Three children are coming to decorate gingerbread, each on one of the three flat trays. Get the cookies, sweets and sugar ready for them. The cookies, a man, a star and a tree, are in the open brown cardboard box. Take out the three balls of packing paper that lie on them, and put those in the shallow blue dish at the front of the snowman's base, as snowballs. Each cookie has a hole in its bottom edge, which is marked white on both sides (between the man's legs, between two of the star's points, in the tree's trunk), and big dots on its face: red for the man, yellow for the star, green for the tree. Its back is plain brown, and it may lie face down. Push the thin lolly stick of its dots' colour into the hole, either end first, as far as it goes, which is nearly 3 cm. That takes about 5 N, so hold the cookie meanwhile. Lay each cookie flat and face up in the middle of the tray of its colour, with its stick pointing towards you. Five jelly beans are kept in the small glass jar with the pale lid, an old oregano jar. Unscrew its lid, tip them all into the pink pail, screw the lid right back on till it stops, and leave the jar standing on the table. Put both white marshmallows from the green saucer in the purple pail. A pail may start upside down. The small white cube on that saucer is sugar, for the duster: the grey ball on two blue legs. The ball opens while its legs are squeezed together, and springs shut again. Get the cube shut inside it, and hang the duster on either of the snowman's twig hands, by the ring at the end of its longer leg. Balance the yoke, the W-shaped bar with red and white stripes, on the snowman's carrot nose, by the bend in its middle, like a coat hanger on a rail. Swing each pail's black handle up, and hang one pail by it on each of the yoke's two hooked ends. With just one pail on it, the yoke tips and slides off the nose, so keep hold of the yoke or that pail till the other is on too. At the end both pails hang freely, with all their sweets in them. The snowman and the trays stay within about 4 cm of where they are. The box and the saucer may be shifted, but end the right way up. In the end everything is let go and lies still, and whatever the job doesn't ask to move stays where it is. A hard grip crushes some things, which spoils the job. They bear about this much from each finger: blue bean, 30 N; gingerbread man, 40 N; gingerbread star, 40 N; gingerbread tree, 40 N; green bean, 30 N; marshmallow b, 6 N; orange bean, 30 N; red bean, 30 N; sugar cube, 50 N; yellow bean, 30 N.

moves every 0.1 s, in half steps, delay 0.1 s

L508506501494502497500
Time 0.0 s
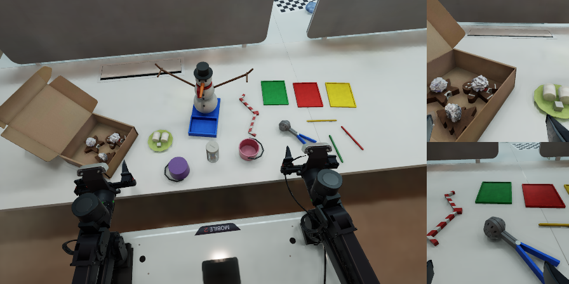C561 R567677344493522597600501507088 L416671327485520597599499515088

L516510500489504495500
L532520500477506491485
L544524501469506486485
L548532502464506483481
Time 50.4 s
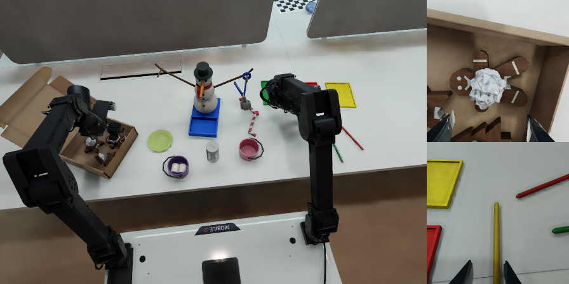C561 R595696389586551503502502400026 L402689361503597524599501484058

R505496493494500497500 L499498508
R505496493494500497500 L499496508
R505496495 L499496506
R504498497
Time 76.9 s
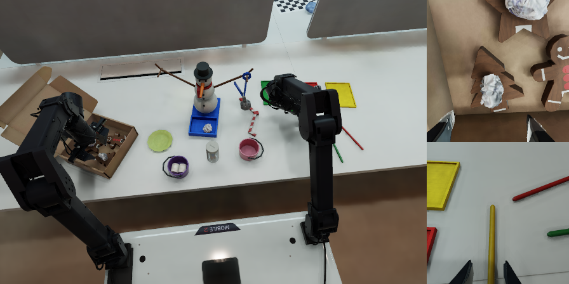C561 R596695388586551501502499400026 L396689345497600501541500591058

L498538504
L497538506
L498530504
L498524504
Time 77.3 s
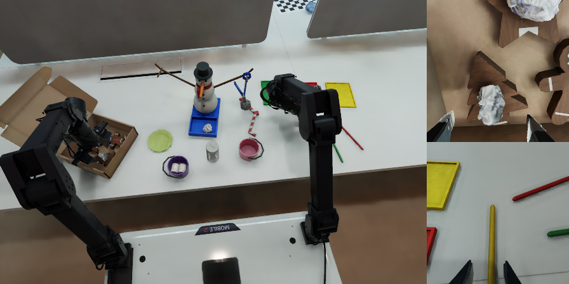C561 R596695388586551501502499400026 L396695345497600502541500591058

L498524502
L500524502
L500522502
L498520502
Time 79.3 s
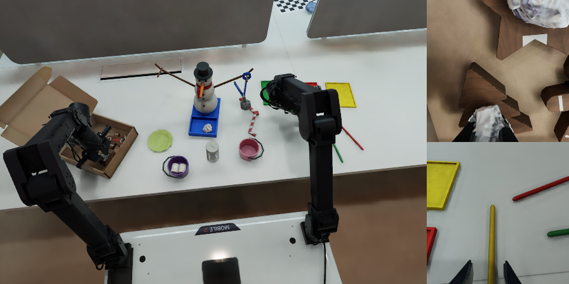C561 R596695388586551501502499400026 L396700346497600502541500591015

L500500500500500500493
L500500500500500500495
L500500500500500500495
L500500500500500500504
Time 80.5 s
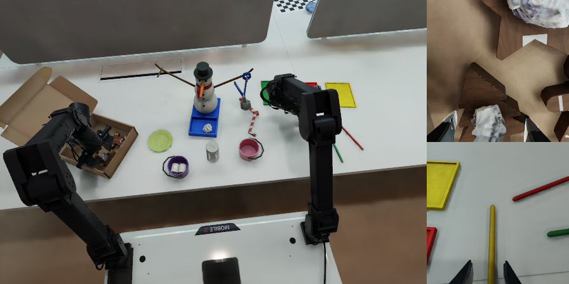C561 R596695388586551501502499400026 L396700346497600502541500591055

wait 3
L500490500
L500480500
L502458498
L502440496
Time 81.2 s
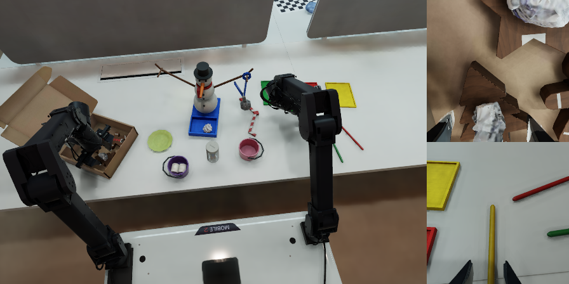C561 R596695388586551501502499400026 L396698346497600501541500591058

L502438496
L503450494
L503472494
L502486496
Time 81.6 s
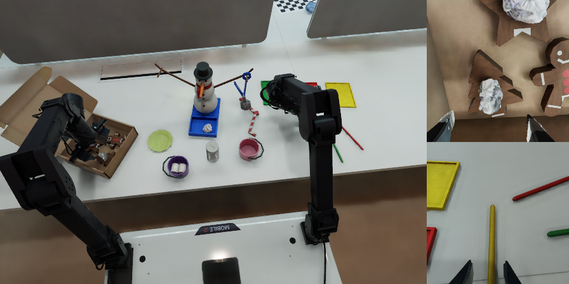C561 R596695388586551501502499400026 L396689346497600502541500591058

L502494498
L500494500
L500494500
L500494500
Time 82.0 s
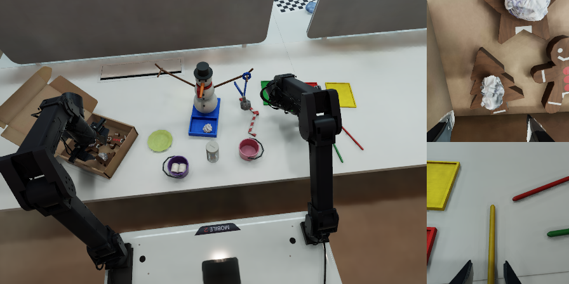C561 R596695388586551501502499400026 L396689346497600501541500591058

L500496500
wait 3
L500508500
L500518500
L500532502
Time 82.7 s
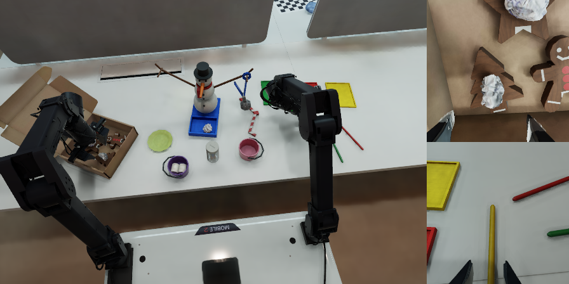C561 R596695388586551501502499400026 L396689345497600501541500591058

L500538504
L497538506
L500530504
L500526504
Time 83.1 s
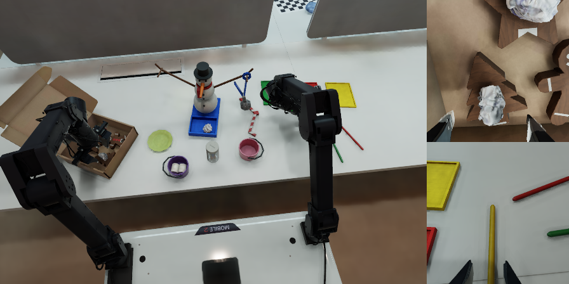C561 R596695388586551501502499400026 L396694346497600502540500591058

L500524502
L500524502
L500522502
L500520502
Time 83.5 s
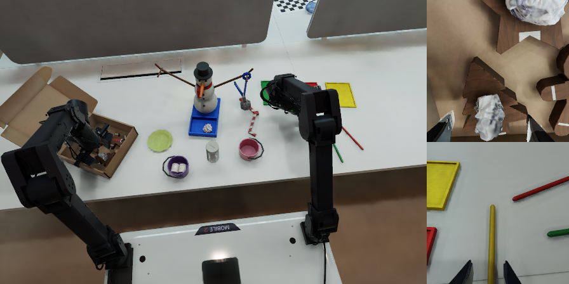C561 R596695388586551501502499400026 L396697346497600502540499591058

L500518500
L500518500
L500514500
L500510500
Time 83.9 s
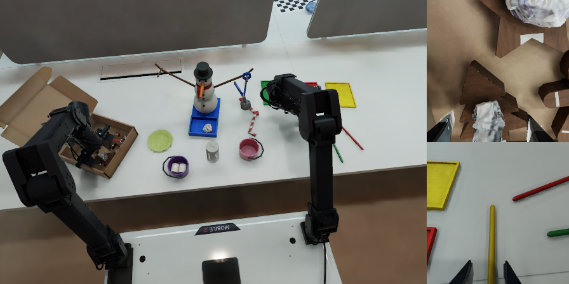C561 R596695388586551501502499400026 L396699346497600502540499591058

L500508500498500500494
L500508500498500500494
L500506500498500500488
L500502500500500500488
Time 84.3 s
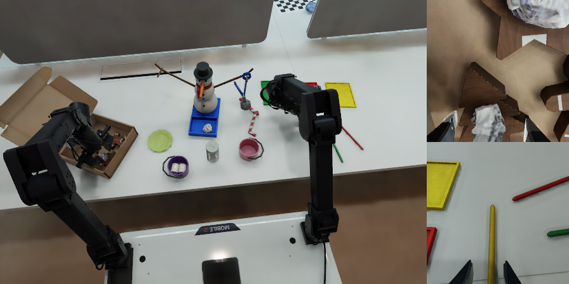C561 R596695388586551501502499400026 L396700346497600501540500591051

L500502500500500500488
L500500500500500500488
L500500500500500500488
L500500500500500500488
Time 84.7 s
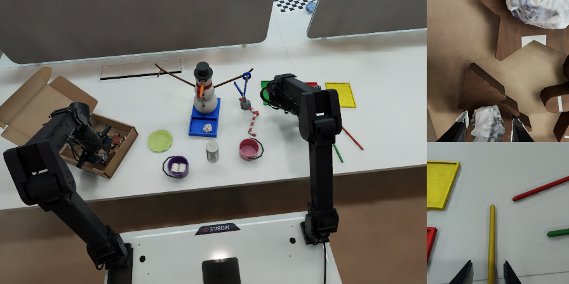C561 R596695388586551501502499400026 L396700346497600501540500591033

L500500500500500500488
L500500500500500500488
L500500500500500500488
L500500500500500500491
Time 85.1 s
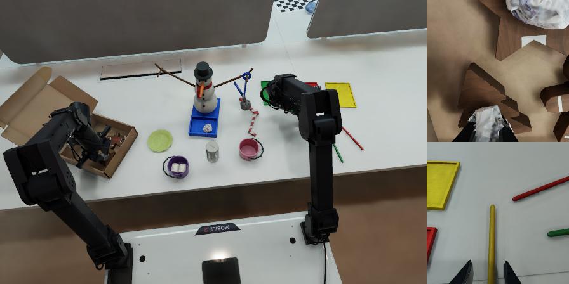C561 R596695388586551501502499400026 L396700346497600501540500591013

L500500500500500500493
L500500500500500500495
L500500500500500500495
L500500500500500500504
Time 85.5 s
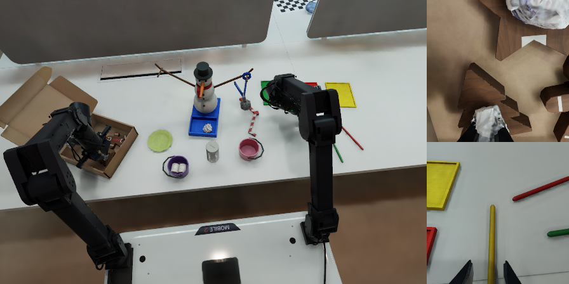C561 R596695388586551501502499400026 L396700346497600501540500591012

hold
hold
hold
L500486500
L502472500
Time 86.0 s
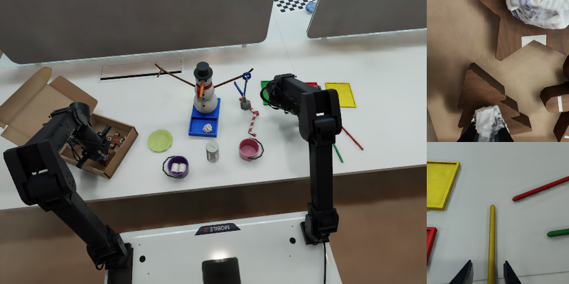C561 R596695388586551501502499400026 L396700346497600501540500591013

L514456504502504498500
L527446509506508499500
L546452518508512497500
L560462522510516497500
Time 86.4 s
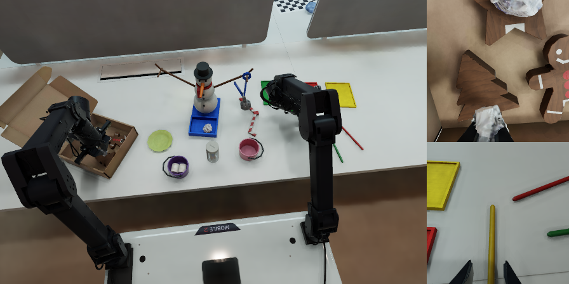C561 R596695388586551501502499400026 L399693348496600504544498590013

L567468524513516496500
L567468526515516496500
L567474530517516496500
L568478533521518497500
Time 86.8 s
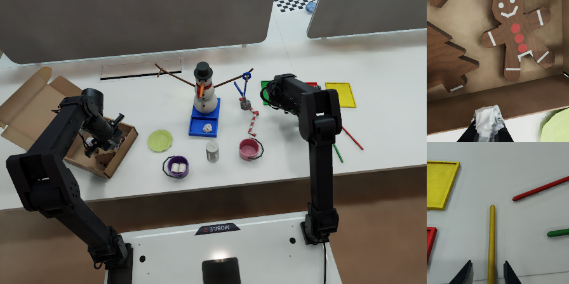C561 R596695388586551501502499400026 L411688352499599511553491584013

L570488533523518497500
L571496531523518497500
L570500533523518495500
L572500533525518495500
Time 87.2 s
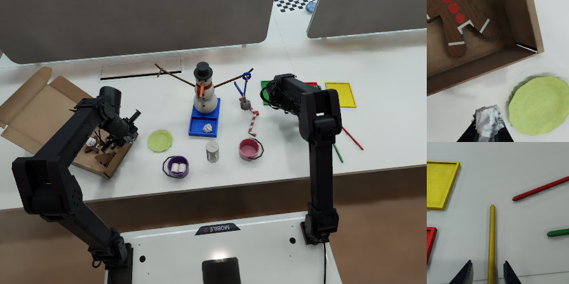C561 R596695388586551501502499400026 L425687357502597523563481575013

L572500533527518495500
L574500535527518497500
L572498537527518497500
L572498535527518497500
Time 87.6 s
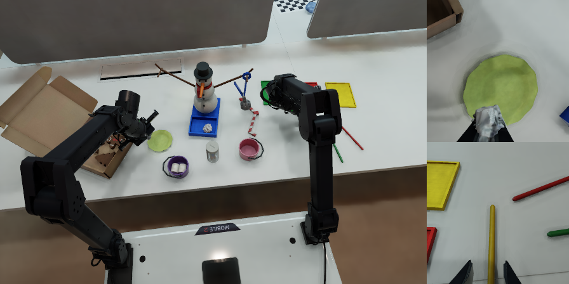C561 R596695388586551501502499400026 L441689363509592537572468561012

L570498535527516497500
L570498535527518497500
L570500537527518497500
L572502535527518497500
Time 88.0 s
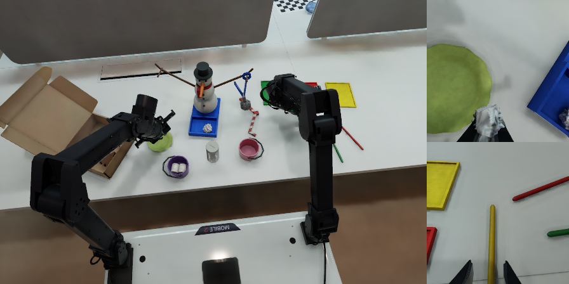C561 R596695388586551501502499400026 L454690368515586549578459547012

L572502535527518497500
L572502537527518497500
L572502537526518499500
L572502537526520499500
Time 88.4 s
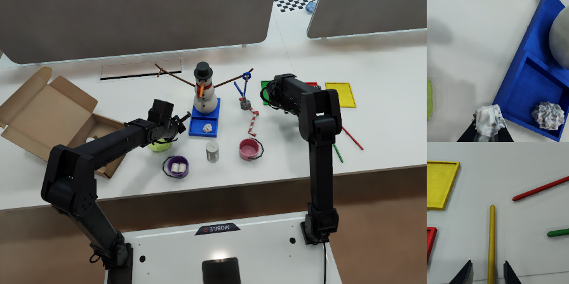C561 R596695388586551501502499400026 L468693373522578558582453532012

L570502539525518497500
L562502538523516497500
L542494531516512498500
L530492532512508498500
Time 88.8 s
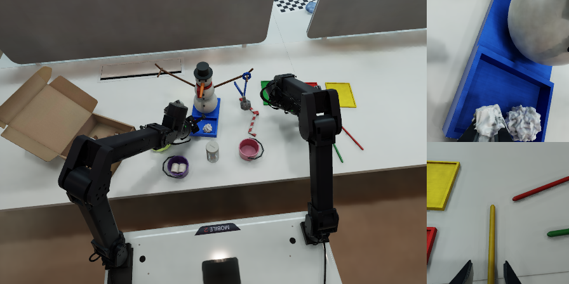C561 R596695388586551501502499400026 L478696377528573563584450520012

L526494533510504497500
L524498531508504499500
L521496527508504499500
L517494522508504499500
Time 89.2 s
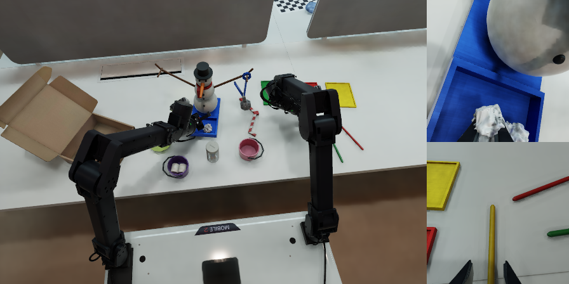C561 R596695388586551501502499400026 L482697382530570564585449516012

L512492516506502499500
L510494513506502499500
L508498515506502499500
L508502515
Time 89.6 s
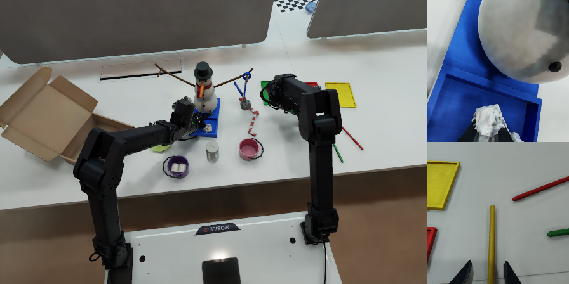C561 R596695388586551501502499400026 L483699384530570565585449516012

L508502517
L508496515
L506492513504502499525
L505488511504502499525
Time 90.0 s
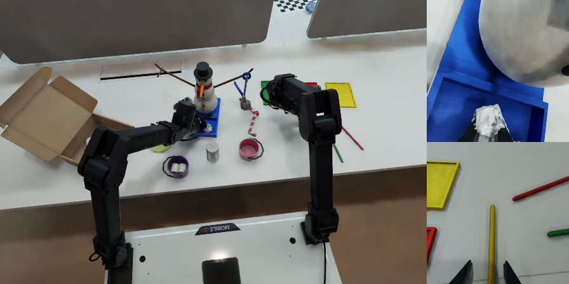C561 R596695388586551501502499400026 L484700385530570565585449515017

L503490508504500499515
L501492506
L501492506
L503492504
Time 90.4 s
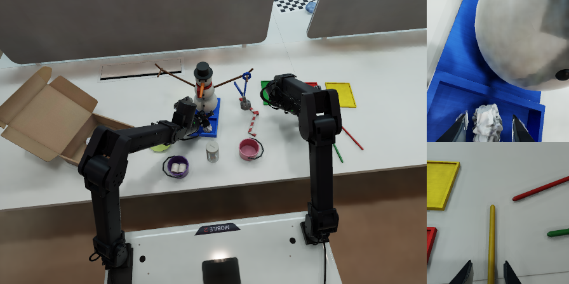C561 R596695388586551501502499400026 L484700385530570565585449515036

L501494504
L501496504
L502496502
hold
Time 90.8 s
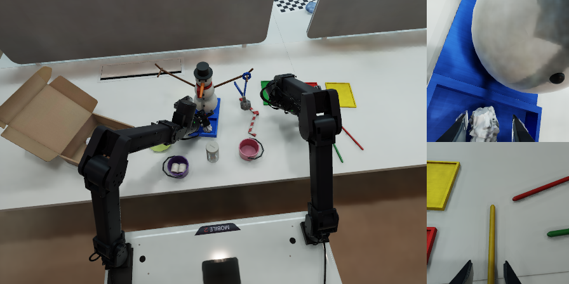C561 R596695388586551501502499400026 L484699386531569566584448514036

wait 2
L495494491
L492488483
L480478469
L468470462500498502500
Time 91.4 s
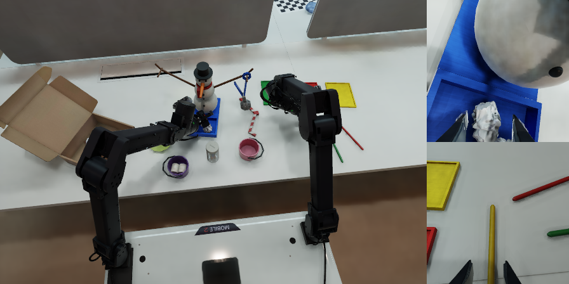C561 R596695388586551501502499400026 L483698384531569566584448514036

L452474466497496506500
L441480469495494507500
L433488472493492511500
L428492477493490511500
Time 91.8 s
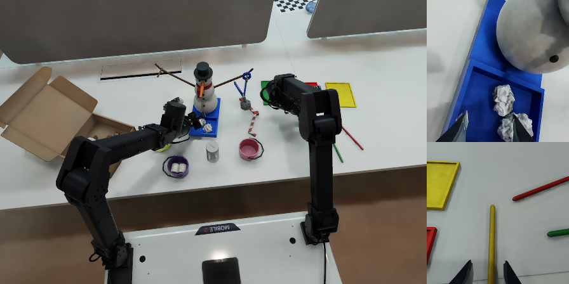C561 R596695388586551501502499400026 L473692378526570566586451518036

L426494479492490513505
L426494477490492513505
L427492475491492511500
L427494475493490511500
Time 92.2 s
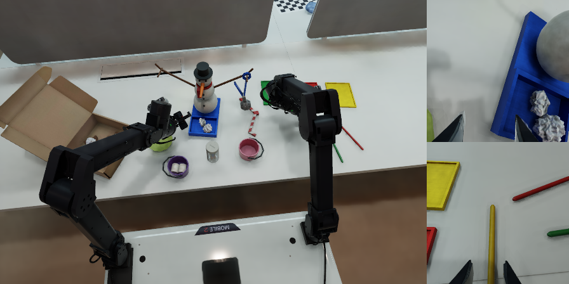C561 R596695388586551501502499400026 L461689376518573566587457524040

L429494475493490511500
L429494475490492513500
L429494475490492513505
L429494475490492513505
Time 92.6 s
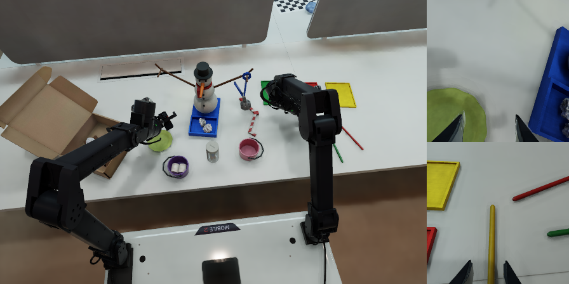C561 R596695388586551501502499400026 L446686372508577564588465531043

L429496475491490511505
L429498475491490511500
L429504473491490511500
L429506473490492513500
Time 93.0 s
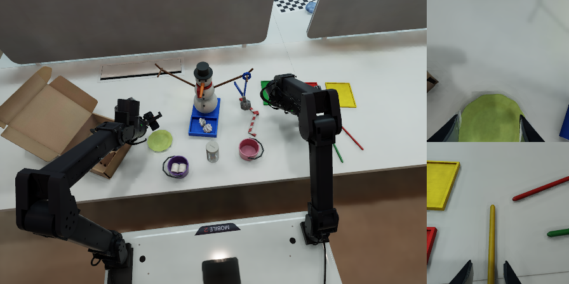C561 R596695388586551501502499400026 L432684369498579561588472539047

L429510473490492513500
L429512475493492511500
L429514475493490511505
L429512475491490511505
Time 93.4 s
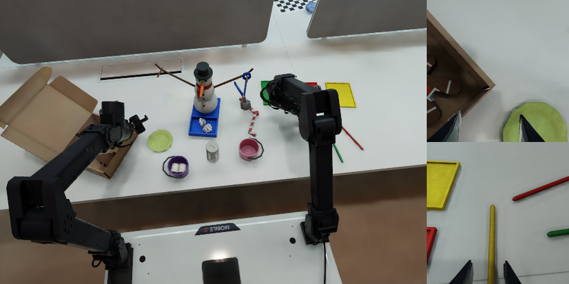C561 R596695388586551501502499400026 L418686365489581558587480545049

L431512475491492511500
L431514473491492511500
L431512475493492511507
L431512475493490511507
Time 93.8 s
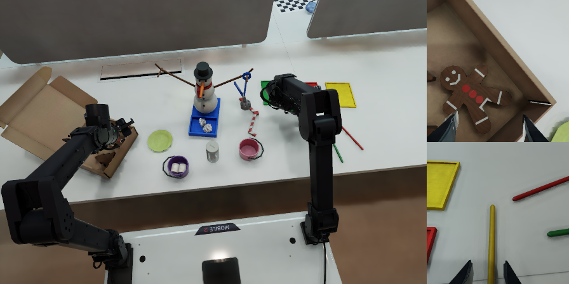C561 R596695388586551501502499400026 L406687362481582554586487550053

L434510478493492511500
L442508481493492509500
L455510486495494507500
L465510488495496505500
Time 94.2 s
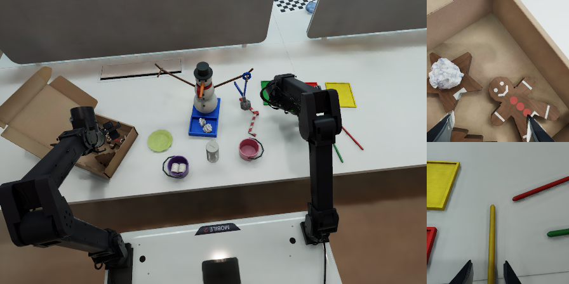C561 R596695388586551501502499400026 L394688359473582550583494555058

L469508490496496503500
L473508489496496503500
L479506491
L483504494498498504500
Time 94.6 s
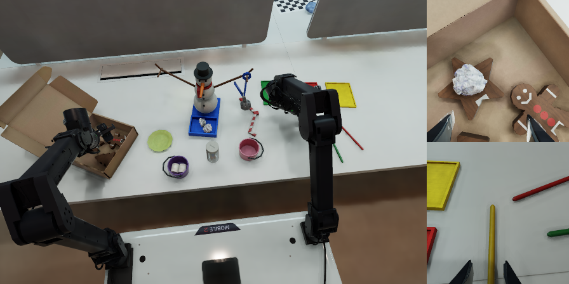C561 R596695388586551501502499400026 L389689357469582548582497557058

L487506494
L485506494
L485506494498496502500
L485506494
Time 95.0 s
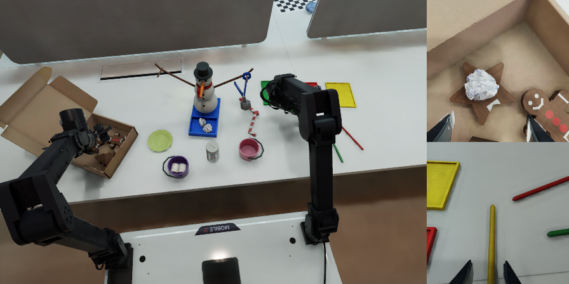C561 R596695388586551501502499400026 L385689357467582547581499558058

L491506495
L496504498
L500504498
L500504498
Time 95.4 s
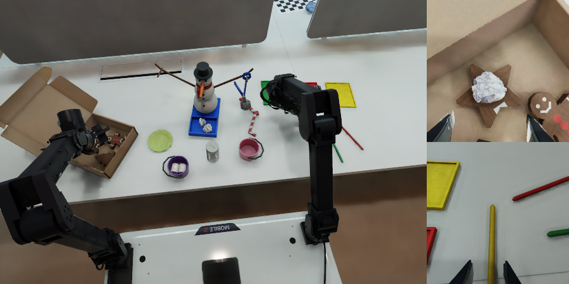C561 R596695388586551501502499400026 L384689356466582547581500559058

L500504498
L502504498
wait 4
L496510503
L489516509
L484524516
L483522522
L485518524
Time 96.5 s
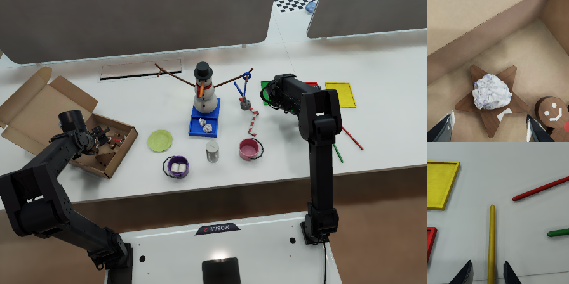C561 R596695388586551501502499400026 L382694357466583545580500559058

L485510520
L490508517
L492508513
L492508513
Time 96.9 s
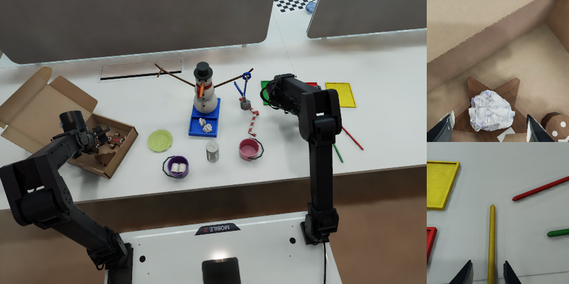C561 R596695388586551501502499400026 L380698360466583545580500559058

L492506513
L493506511
L495504509
L495502509
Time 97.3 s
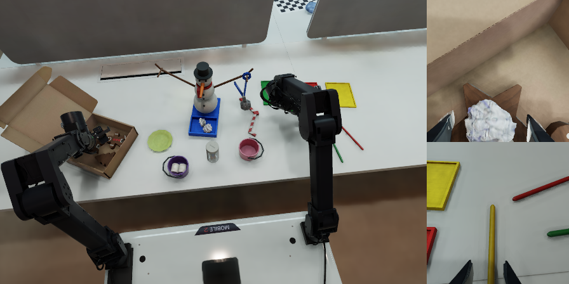C561 R596695388586551501502499400026 L379700361466583545581500559058

L497498508
L497496506
L497494506502500502494
L497494506502500502494
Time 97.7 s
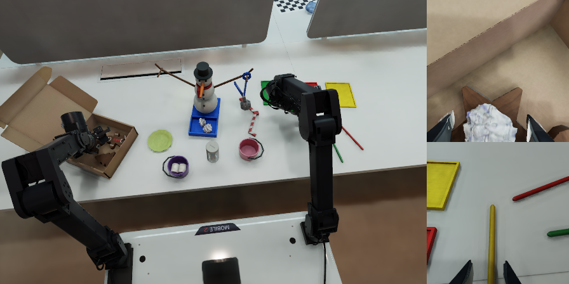C561 R596695388586551501502499400026 L379701362466582546581500559056

L498496504502500502488
L500496504502500500488
L500496502500502500488
L500498502500500500488
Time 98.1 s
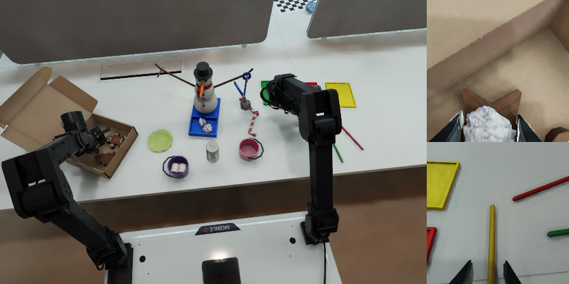C561 R596695388586551501502499400026 L379700362466582546581500559042

L500500500500500500488
L500502498498500500488
L500502498500500500488
L500502498500500500488
